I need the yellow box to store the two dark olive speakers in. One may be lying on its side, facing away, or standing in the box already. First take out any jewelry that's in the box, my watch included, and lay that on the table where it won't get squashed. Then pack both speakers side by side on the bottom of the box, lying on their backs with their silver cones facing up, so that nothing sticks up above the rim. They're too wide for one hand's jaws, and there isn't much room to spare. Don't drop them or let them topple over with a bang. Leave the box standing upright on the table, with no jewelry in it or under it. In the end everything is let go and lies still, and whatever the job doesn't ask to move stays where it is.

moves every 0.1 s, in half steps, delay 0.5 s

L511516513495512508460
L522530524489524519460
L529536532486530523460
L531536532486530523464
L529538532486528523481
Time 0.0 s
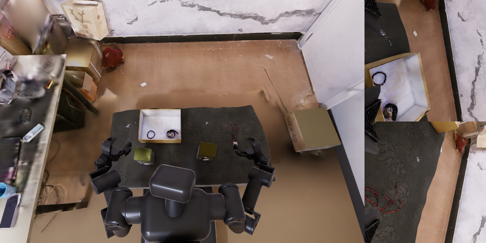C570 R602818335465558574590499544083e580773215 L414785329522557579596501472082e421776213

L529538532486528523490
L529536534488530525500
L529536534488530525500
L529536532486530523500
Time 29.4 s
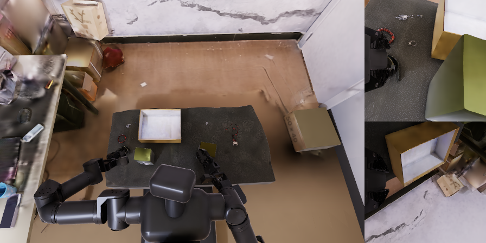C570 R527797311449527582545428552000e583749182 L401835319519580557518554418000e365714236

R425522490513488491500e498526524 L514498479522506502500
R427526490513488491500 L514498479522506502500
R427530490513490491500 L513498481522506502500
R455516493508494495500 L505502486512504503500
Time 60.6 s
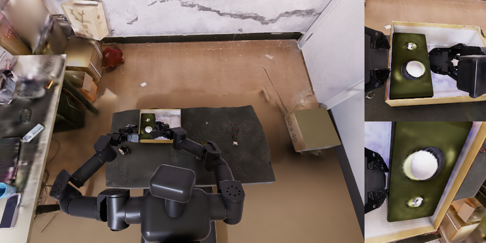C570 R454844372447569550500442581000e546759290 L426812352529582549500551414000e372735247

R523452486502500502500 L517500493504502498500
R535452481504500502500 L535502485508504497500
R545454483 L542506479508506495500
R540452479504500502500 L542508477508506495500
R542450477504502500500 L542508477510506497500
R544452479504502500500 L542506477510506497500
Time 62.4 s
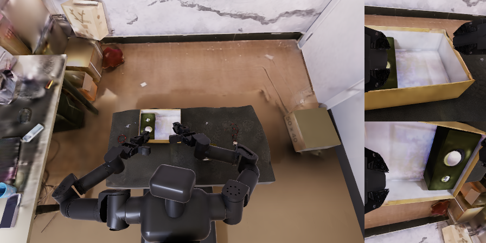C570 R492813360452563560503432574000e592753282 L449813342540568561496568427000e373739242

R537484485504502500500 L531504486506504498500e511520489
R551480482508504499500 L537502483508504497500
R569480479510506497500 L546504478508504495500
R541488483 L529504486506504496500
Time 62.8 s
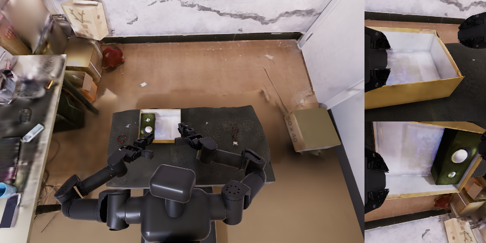C570 R503809357454561565504429570000e600750276 L455813340543564564496572431000e374741240

R539486483506502500500 L531506484506504496500
R553480482510502501500 L533506483508504497500
R570484477510504499500 L542510479508506495500
R541490485 L529506486504504498500
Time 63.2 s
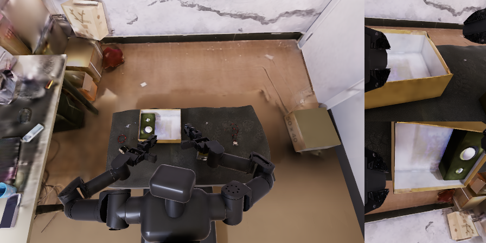C570 R511806354456558568505426567000e608747270 L461814338545560566495575434000e376744239

R539490483504504500500e521480466 L529508486504502498500
R552486478508504499500e529468458 L535506485508504497500
R570488475510504497500 L546510478508506495500
R541492483506502498500 L527510488504504498500
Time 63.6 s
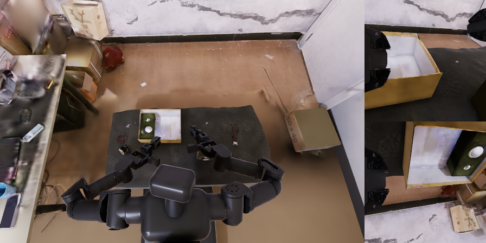C570 R524803351458553573506421561000e616740262 L468814334549554568495580440000e378748237

R541496481506504500500 L529510488504504496500
R552494474510504499500 L535508489508504495500
R570500469510506497500 L547512482510504495500
R538502477 L529510488506502498500
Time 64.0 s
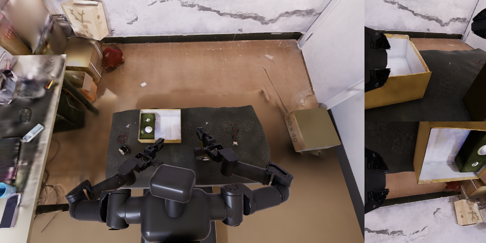C570 R535800347460550577507418557000e621733255 L474815332552550569495583444000e380751237

R538506475504502498500 L529512488504504498500
R550502470510504499500 L535512491506504498500
R567510463510506497500 L547512486508506495500
R540512473 L529506492506504498500
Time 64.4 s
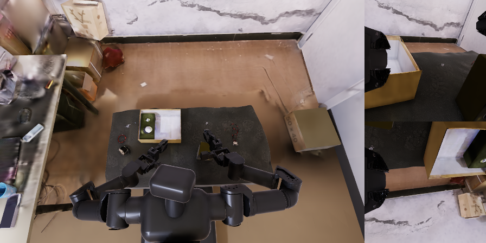C570 R544799344463545581508415551000e625726250 L480816330554546570496585448000e382754236

R540514473504504498500 L528510494506504498500e521520492
R550512468510504499500 L538512495508504497500
R565522459510506495500 L545516490508504497500
R561530455510506495500 L549518488508504495500
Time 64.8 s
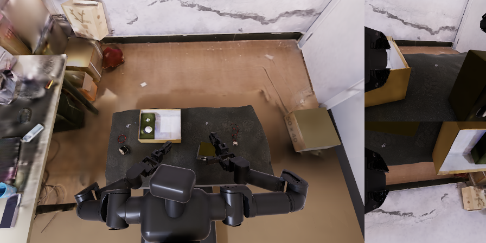C570 R553798339466540585509411545000e628718246 L486818328557542571496587452000e386758235

R553536454510504497500 L553518488510506495500
R541536461506504498500 L543514491508506497500
R531542461506504498500 L546514492508506497500
R525550458508504499500 L554516492510506495500
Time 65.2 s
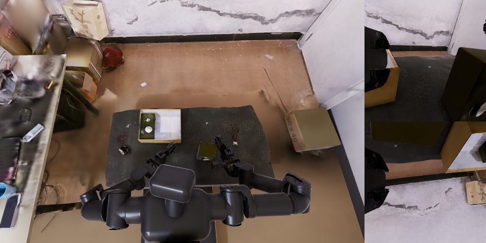C570 R565800333470534589509408538000e629714244 L494820327560536572497590457000e391763234

R519548462504504500500 L545514490508504495500
R508550467504502498500 L541514491508504497500
R500552470506502498500 L544512493510504497500
R499560464504502500500 L547512490508506497500
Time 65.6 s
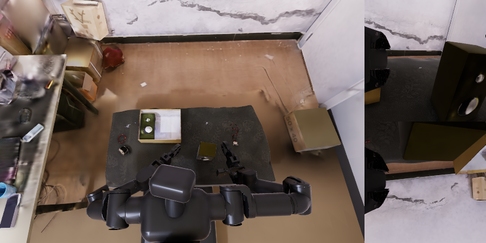C570 R573805326473528592509406532000e628715242 L501822325562531572498592462000e397768235

R498550472 L538510493506504498500
R496540480502502498500 L528508496506504498500
R495530484e489532485 L524508496
R495526486e491526485 L520506496504502500500
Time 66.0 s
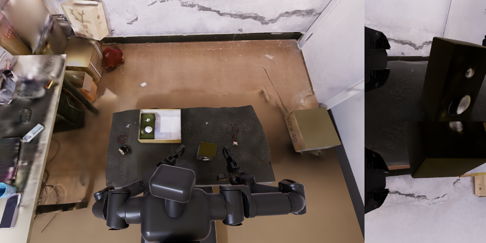C570 R576816319475523594509404526000e627724242 L511825323565524572499595469000e404772235

R499522488 L518502497
R498514494 L514504497502502498500
R496512494 L512502499
R496510494 L512502499
